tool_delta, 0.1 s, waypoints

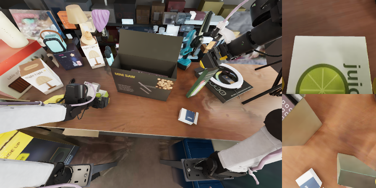R 303 269 349, -28 88 37, 86 6 51, 93. L -252 530 317, 18 71 69, 97 0 -25, 93. Camera 562, 2 84 55, 100 -2 0

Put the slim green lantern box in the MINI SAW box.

R481530500488490511501 L500500500499500501501
